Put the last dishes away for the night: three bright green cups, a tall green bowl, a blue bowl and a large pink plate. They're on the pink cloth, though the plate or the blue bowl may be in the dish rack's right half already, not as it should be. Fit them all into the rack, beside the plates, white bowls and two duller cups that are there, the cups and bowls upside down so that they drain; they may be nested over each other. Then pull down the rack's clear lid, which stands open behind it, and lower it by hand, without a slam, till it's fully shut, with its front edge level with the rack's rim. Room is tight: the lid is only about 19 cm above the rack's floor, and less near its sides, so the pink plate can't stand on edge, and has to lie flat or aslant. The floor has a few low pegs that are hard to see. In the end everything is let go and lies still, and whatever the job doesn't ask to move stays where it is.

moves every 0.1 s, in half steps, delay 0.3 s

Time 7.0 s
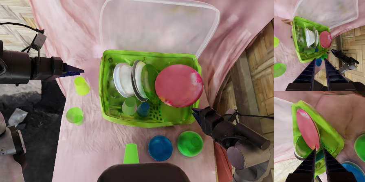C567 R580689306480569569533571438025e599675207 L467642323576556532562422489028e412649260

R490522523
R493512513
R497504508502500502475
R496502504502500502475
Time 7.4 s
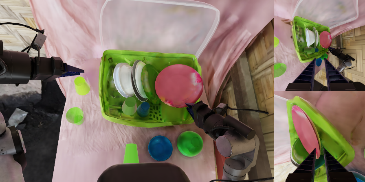C567 R578697314479569569534571438025e596678211 L467642323576556532562422489028e412649260

R498502502500500500487
hold
hold
hold
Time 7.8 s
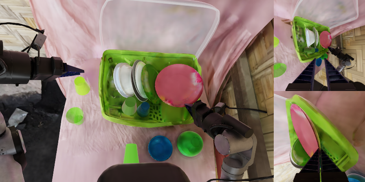C567 R577698315479569569533572439005e595678211 L467642323576556532562422489028e412649260

R498488500 L488508497496494500500
R498476500 L475516492494490500500
R496450502504496502496 L451530484490482503500e452506454
R492432505506494504496 L430542477484474505500e437506435
R470426506511486513496 L422554474482470505500
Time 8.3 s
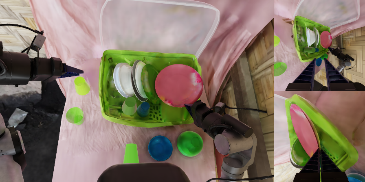C567 R577697315479569569533571438005e596678212 L466644323575557533562422492028e410650259

R448428506514476521496 L426550472484472503500
R426440508512472523496 L442536480488478503500e457496441
R410450509510472523496 L459522487492486503500e458482451
R396462504506472522496 L481514491494494502500
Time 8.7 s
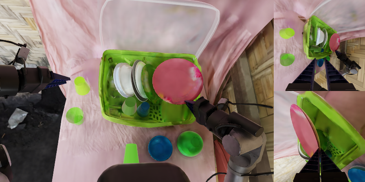C567 R572685315468564570533577445005e598676216 L452652319568562539563424512028e401651248

R394470502503472518496 L496506496
R390476501501474512496 Le483482485
R388480501499474510496 Le478478482
R386482499494474506496 L498504498
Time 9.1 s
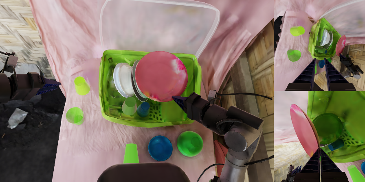C567 R553676316445554564530584455005e596676224 L445656316563565542563425522028e395650240

R387484497492474505496
R387484497494472498496e464486581
R388486499492472495496 Le485482487
R392482501489470491496 Le485480485
